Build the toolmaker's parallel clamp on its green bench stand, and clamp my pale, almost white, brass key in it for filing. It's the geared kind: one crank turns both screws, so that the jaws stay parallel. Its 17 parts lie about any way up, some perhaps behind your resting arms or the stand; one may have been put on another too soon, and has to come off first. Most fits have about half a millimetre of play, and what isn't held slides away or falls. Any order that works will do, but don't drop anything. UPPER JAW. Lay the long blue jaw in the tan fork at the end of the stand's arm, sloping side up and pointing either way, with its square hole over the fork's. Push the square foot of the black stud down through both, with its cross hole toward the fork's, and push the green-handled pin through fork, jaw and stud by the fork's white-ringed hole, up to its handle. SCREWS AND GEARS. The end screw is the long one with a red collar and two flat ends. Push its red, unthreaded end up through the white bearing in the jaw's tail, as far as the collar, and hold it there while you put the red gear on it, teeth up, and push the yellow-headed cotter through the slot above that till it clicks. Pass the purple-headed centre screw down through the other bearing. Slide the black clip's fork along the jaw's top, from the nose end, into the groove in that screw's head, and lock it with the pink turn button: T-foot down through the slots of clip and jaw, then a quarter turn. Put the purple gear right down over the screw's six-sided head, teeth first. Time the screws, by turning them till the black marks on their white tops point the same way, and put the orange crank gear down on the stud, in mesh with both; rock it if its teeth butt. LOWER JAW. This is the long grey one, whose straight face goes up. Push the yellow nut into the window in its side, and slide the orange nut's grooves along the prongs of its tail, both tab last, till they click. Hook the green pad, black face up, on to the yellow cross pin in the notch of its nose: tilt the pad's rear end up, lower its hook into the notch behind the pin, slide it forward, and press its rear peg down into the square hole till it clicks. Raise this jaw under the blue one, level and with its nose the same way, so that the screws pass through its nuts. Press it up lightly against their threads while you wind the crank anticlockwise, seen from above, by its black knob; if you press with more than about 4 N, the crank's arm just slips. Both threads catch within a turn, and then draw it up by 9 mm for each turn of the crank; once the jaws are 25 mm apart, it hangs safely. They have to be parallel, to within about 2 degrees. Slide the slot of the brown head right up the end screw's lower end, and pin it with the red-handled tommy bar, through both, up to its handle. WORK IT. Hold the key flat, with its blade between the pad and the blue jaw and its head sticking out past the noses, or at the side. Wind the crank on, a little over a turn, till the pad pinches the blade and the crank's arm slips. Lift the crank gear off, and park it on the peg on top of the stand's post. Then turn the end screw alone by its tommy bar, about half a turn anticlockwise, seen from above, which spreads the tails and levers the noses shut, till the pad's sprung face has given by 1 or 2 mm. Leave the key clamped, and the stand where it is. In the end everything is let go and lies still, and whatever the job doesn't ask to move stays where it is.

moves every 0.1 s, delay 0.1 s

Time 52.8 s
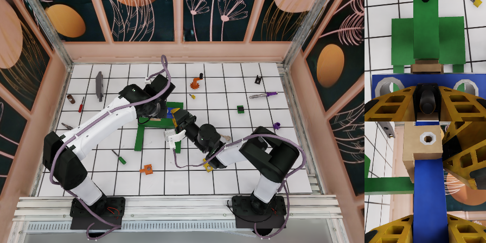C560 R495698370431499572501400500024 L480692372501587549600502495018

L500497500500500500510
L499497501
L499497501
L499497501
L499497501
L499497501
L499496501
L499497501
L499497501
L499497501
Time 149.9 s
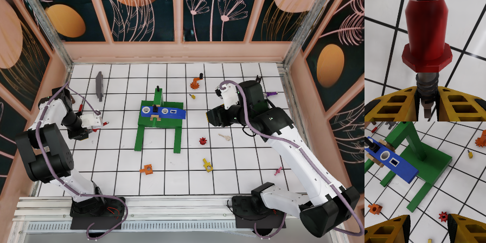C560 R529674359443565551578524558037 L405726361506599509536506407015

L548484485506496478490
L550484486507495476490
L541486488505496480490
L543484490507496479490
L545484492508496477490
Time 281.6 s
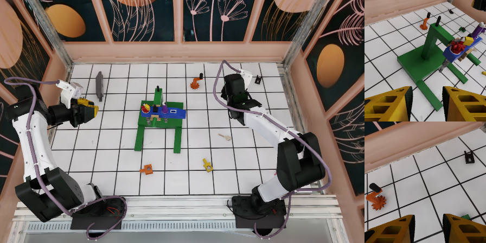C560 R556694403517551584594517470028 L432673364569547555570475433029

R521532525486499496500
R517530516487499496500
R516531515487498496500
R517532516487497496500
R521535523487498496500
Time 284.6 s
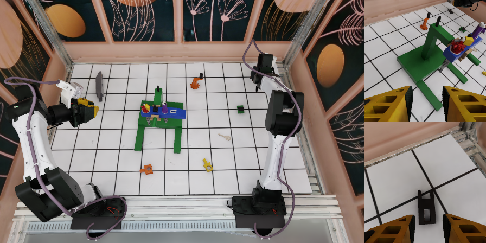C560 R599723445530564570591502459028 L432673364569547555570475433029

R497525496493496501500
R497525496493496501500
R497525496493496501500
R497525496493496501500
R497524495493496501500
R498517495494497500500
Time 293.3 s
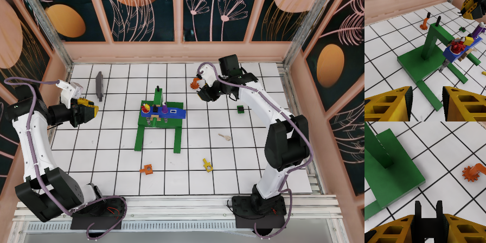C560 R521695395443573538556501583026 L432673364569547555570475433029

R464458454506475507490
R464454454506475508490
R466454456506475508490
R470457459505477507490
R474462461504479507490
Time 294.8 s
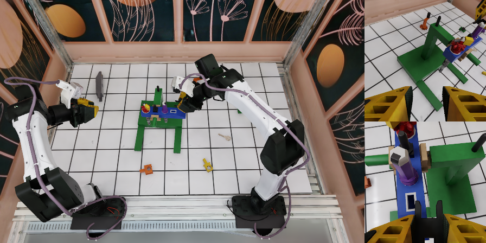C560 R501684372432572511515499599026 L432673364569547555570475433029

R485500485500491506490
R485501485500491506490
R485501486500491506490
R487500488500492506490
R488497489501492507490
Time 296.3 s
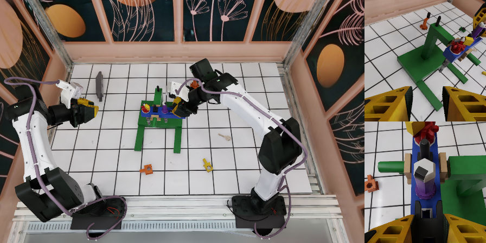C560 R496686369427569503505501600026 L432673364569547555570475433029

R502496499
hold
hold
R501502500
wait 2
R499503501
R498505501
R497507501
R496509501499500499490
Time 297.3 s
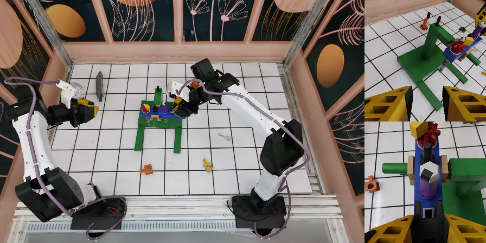C560 R496685368427568504505500600026 L432673364569547555570475433029

R496509502
R496510503
R496510503
R497509504
R498507504
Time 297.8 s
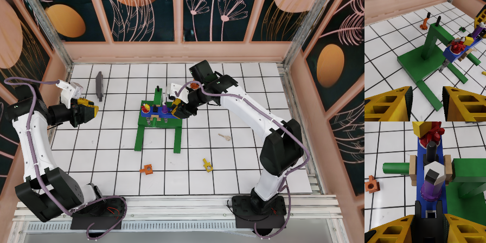C560 R495686367427568503504500600026 L432673364569547555570475433029

R498507504
R498507504
R499507504
R499507504
R499507503
R499507503
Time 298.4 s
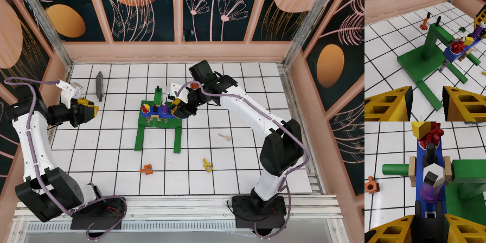C560 R495687368427568504505500600026 L432673364569547555570475433029

R499505503
R500503502
hold
hold
hold
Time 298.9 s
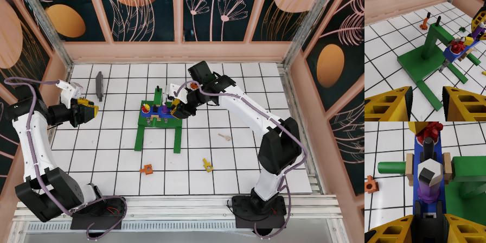C560 R495688368427569503505501600026 L432673364569547555570475433029

R498499501
R497500501
R495500501
R493499501
R493499501
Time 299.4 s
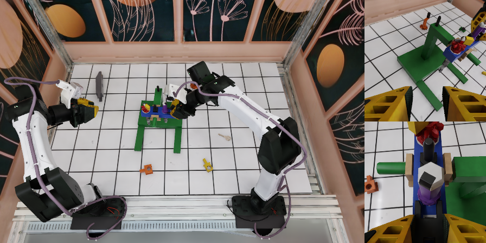C560 R494689368428569503505501600026 L432673364569547555570475433029

R493498502
R493498502
R492498502
R492498502
R492498502
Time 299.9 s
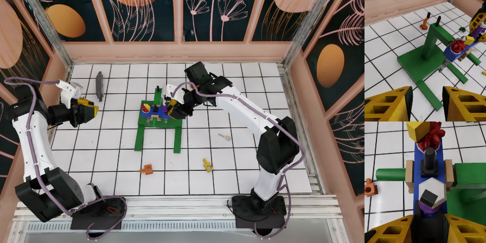C560 R492689368427569503505500600026 L432673364569547555570475433029

R494498501
R496498501
R498498501
R498498501
R498499501
R498499501
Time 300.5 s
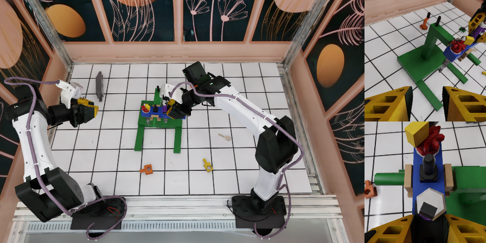C560 R491689368427569504505500600026 L432673364569547555570475433029

R498499501
R500499500
R500499500
hold
hold
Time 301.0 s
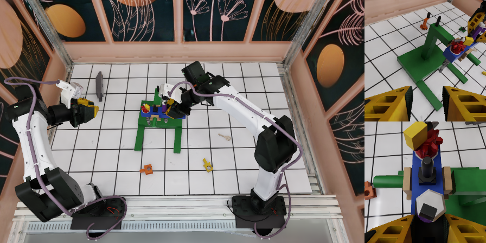C560 R490689369427568504505500600026 L432673364569547555570475433029

hold
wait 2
R501500500500500500514
R501501500500500500511
R501501500500500500509
hold
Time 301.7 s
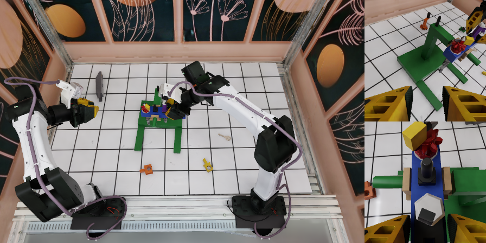C560 R490689369427569504505500600037 L432673364569547555570475433029

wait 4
R510495502499502500500
R520488503498504499500
R528483503497505499500
R533476502497505499500
R540473504495510498500
R548472506494514497500
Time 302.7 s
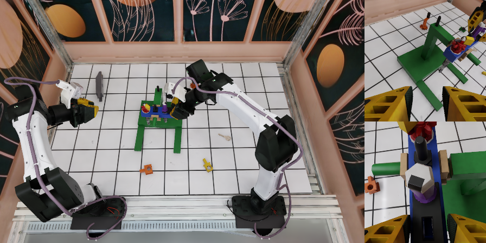C560 R495689370430571502510506599036 L432673364569547555570475433029

R540477502495512498500
R540485497493514496500
R542491496492515495500
R538493495493514495500
R544497496492516495500
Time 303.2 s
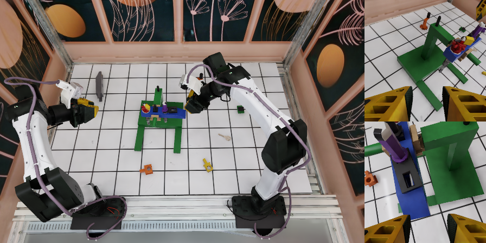C560 R509684373434574509527512596036 L432673364569547555570475433029

R547502494490517494500
R541504492490515494500
R543506490489516494500
R545508488489517494500
R539507486490515495500
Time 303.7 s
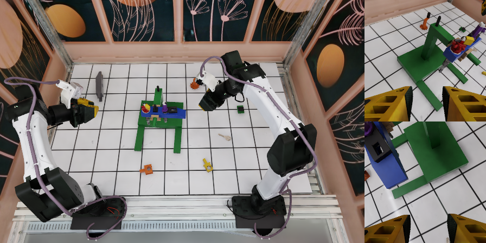C560 R523685376440579514546518587036 L432673364569547555570475433029

R542507487490517494500
R543508486489518494500
R536507486490515495500
R540509485490517495500
R542510483489518494500
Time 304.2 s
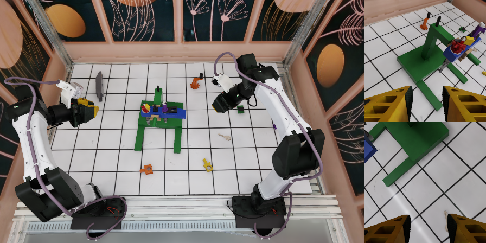C560 R537688376449584517563524574036 L432673364569547555570475433029

R535508482490515495500
R538508482490517495500
R540511480489518495500
R533509480490515496500
R536510479489517495500
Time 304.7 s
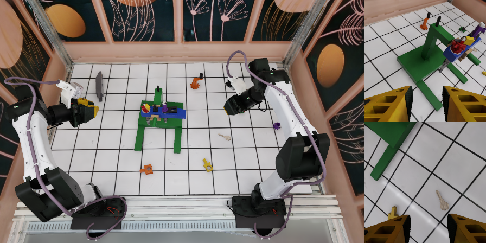C560 R550692374457588518578527556036 L432673364569547555570475433029

R537512477488518495500
R530510477490515496500
R534511476489517495500
R536512474489518495500
R529509476490515496500
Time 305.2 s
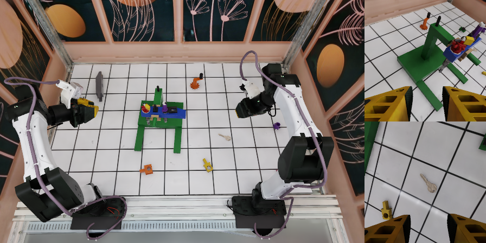C560 R562697372464592517589528536036 L432673364569547555570475433029

R532511474489517496500
R533512472488518496500
R525511473489514497500
R529512471488517496500
R530513469487519496500
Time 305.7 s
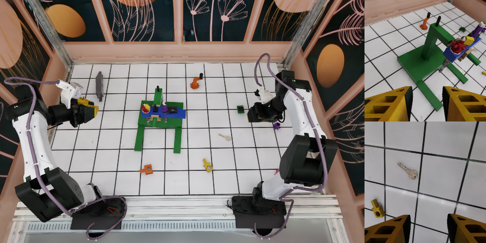C560 R574702368471595514595527514036 L432673364569547555570475433029

R523510471489515497500
R526511469488517496500
R527513467488518496500
R531517461486522496500
R534518459485524496500
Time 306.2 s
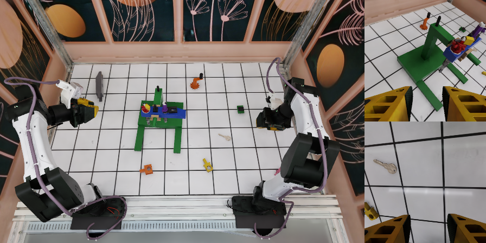C560 R585707362477597509597524490036 L432673364569547555570475433029

R532517460485524496500
R530517461485523496500
R528519459485524496500
R526521458484524496500
R517516468488517497500
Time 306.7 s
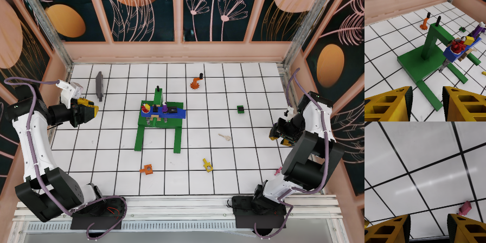C560 R598715352482598501589517458036 L432673364569547555570475433029

R515514472489515497500
R514515474490514498500
R514517472489515498500
R510514476490511499500
R507512479491509499500
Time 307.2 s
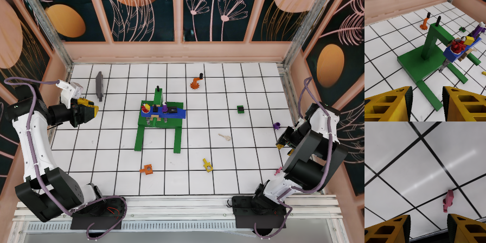C560 R605719344484599494579510440036 L432673364569547555570475433029

R506511480492508499500
R505512478492508500500
R504512478492508500500
R503511480492507500500
R503510481492506500500
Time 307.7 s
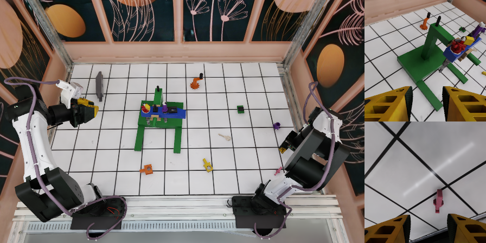C560 R608722341484598492573506432036 L432673364569547555570475433029

R503509481492506500500
R502509481493506500500
R500508482493505500500
R498506484494503501500
R498505486495502501500
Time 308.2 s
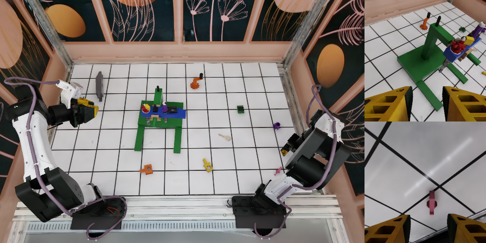C560 R610724339485598490570503428036 L432673364569547555570475433029

R497505487495502501500
R497505487495502501500
R496505487495501501500
R497503489495501501500
R499501493497501501500
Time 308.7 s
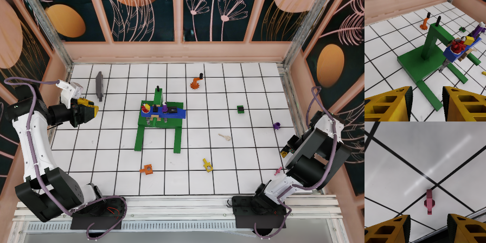C560 R610725337484598488569502427036 L432673364569547555570475433029

R499500495
R498500496
R497500497
R497499498
R497499498
R497499498
R498499498
R498499498
R498499498
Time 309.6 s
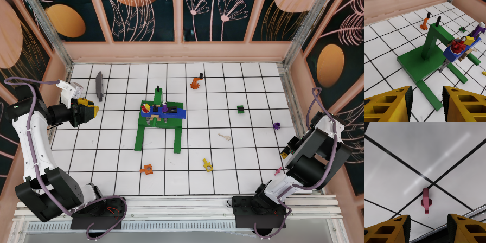C560 R610725336484598486568501427036 L432673364569547555570475433029

hold
hold
hold
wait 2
R496507500500499500500
R493513498500498500500
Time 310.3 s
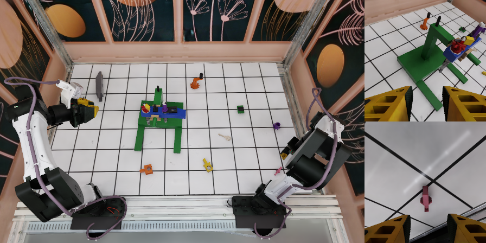C560 R610725335483597485568501427036 L432673364569547555570475433029

R491519497500497499500
R494520502503497497500
R501515508505497496500
R505514511506499495500
R507514512506499495500
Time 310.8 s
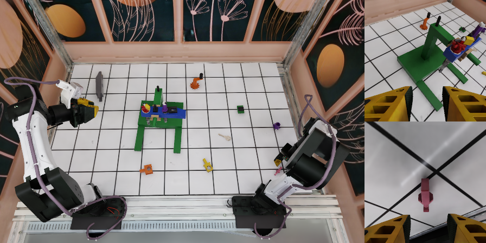C560 R605731331479596480569500428036 L432673364569547555570475433029

R505515510506499495500
R505513510505499496500
R506512511505499496500
R506512512505499496500
R505513510505499496500
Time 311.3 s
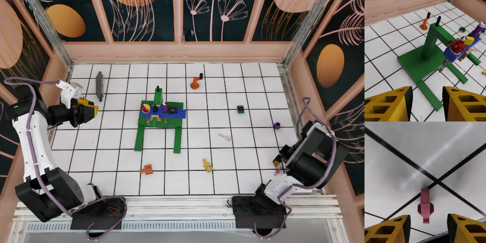C560 R604735330480596481570500428036 L432673364569547555570475433029

R504512509505499496500
R505511510505499496500
R506508511505499496500
R506506512504499496500
R505505511504499497500
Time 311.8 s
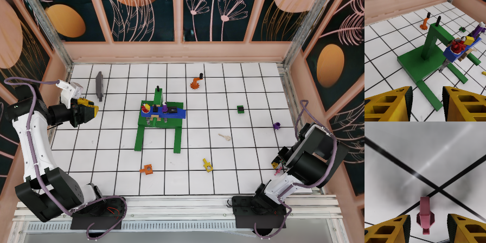C560 R604737330481596482570500428036 L432673364569547555570475433029

R505504510504499497500
R506503510504499496500
R506503510504499496500
R505503509504500497500
R504502506503500498500
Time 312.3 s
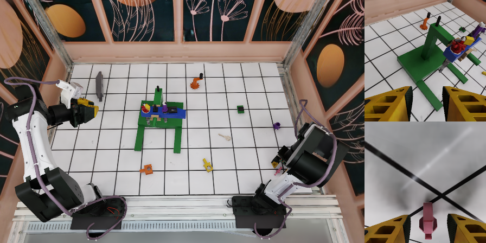C560 R605738331483597483570500429036 L432673364569547555570475433029

R502501503
hold
hold
hold
R500499500500500500464
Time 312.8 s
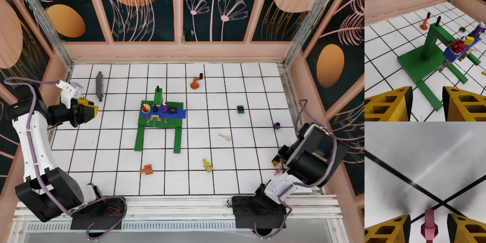C560 R605739333484598485570501429036 L432673364569547555570475433029

R499499500500500500464
R500499500500500500487
R500499500500500500493
R500499500500500500493
R500499500500500500493
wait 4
R497477501
R495455501501499501493
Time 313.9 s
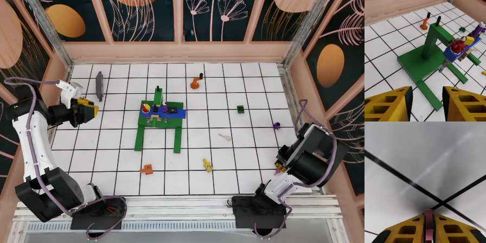C560 R605738333484598485570500429008 L432673364569547555570475433029

R482444508507494503493
R470444514512489505493
R455455513513485509493
R450462514513483513493
R451465516515483513493
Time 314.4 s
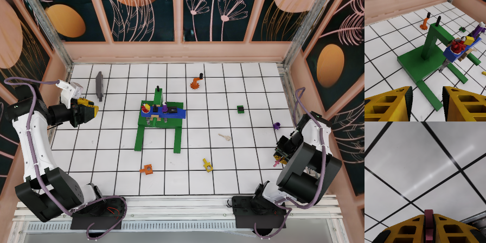C560 R598722337486599495578508438008 L432673364569547555570475433029

R454465518517482513493
R455466518518482512493
R456467519518481512493
R457468519519481512493
R458468519519481512493
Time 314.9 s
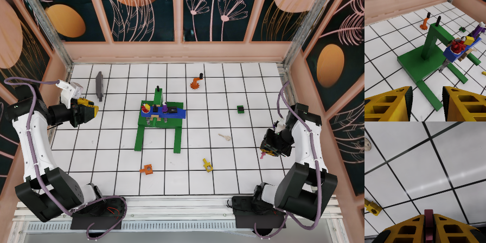C560 R581712342476597509588526461008 L432673364569547555570475433029

R459468520520481512493
R459468522521480512493
R460468523522480511493
R461467526524479511493
R461466529525479511493
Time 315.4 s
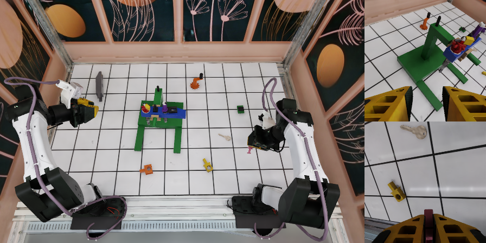C560 R567705345462591516591540487008 L432673364569547555570475433029

R461465532526479512493
R460464532527479512493
R460463532528479513493
R459462532528479513493
R458461532529479513493
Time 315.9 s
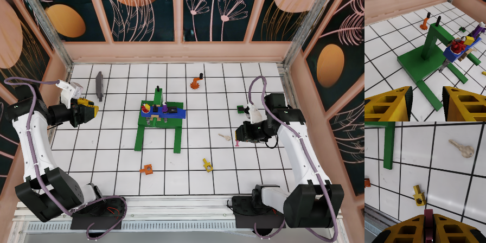C560 R554698349449583522586548516008 L432673364569547555570475433029

R457460532529478514493
R457460532529478514493
R456461532528478514493
R455461532529478514493
R455460530529478515493
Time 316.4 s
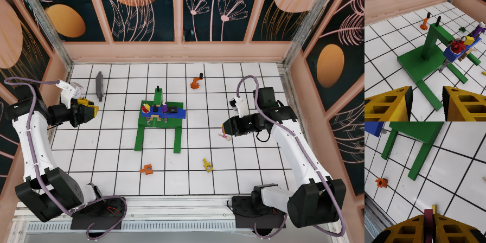C560 R540692354435572525573550546007 L432673364569547555570475433029

R455459529530478515493
R455458528530478516493
R454457527530478516493
R455457526531478516493
R455457524531478516493
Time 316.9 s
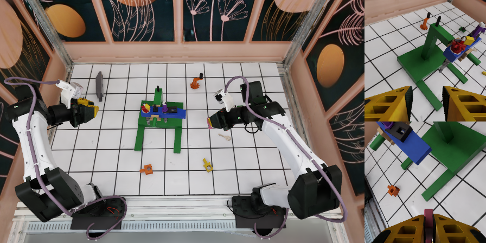C560 R527686359423559522555545571007 L432673364569547555570475433029

R461459521529481515493
R466462518526483514493
R471463516524485514493
R472464515523486513493
R473466514523486513493
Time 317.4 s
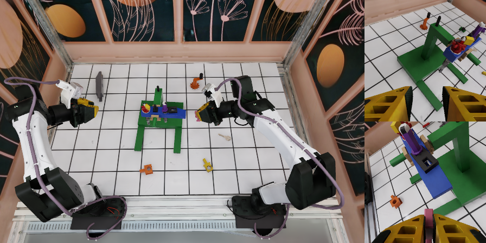C560 R517682363414548518538535586007 L432673364569547555570475433029

R473466513523486513493
R474467513523486513493
R475466513522487513493
R477467511521488512493
R480468510520489511493
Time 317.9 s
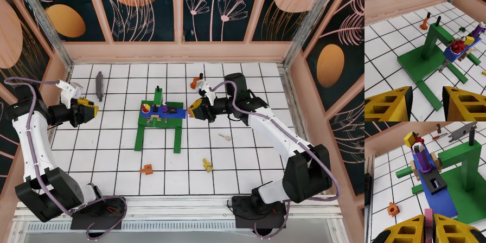C560 R510681365410540515527526593007 L432673364569547555570475433029

R482470509519490510493
R484471509518490510493
R484472508517490510493
R484472507517490510493
R483472507517490510493
